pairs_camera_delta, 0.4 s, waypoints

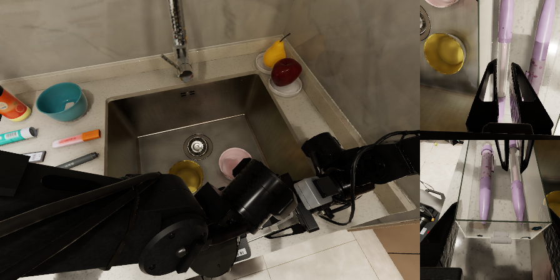R 106 150 377, -89 42 15, -31 -83 47, 70. L 37 153 369, 20 26 95, 32 90 -31, 10. Camera 429, 0 -50 -87

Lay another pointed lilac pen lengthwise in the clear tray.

R: position x=+0 y=+0 z=+0 rotation rx=+0.1 ry=+0.0 rz=-0.1 grip=-7 | L: position x=-2 y=+8 z=+13 rotation rx=-0.2 ry=+0.0 rz=+0.5 grip=+13
